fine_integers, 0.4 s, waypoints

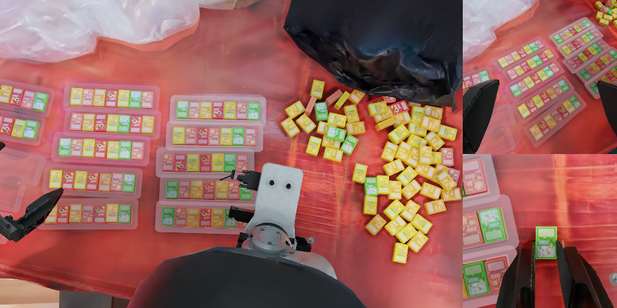R 212 1 12, 47 2 -88, 6 -100 1, 15. L 152 276 180, 74 -32 -59, -36 -93 5, 82. Camera 103 27 799, 21 6 -98, 29 -96 0
21179,58,1175,-30394,-915,-7621,1467,15194,27618,18042,25929,-4408,12937,8180

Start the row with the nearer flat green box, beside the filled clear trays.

21354,107,1165,-30353,-899,-7741,0,15191,27615,18045,25928,-4412,12937,8180
